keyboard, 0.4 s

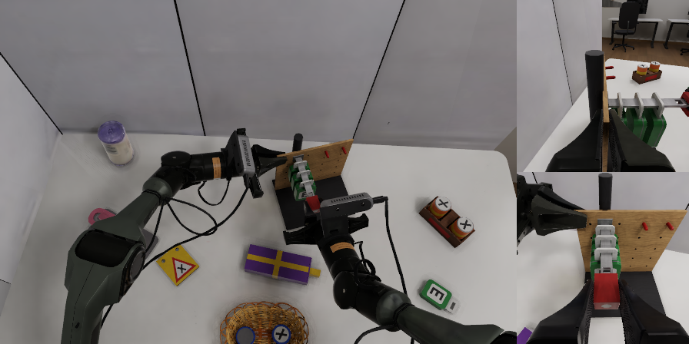R 109 787 331, -21 47 86, 97 -1 24, 24. L 42 782 442, 95 20 24, 24 0 -97, 5. Camera 942, -1 89 46, 100 1 0

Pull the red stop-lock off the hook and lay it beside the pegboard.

R> d6 f4 s12 l1 x24 L> x5
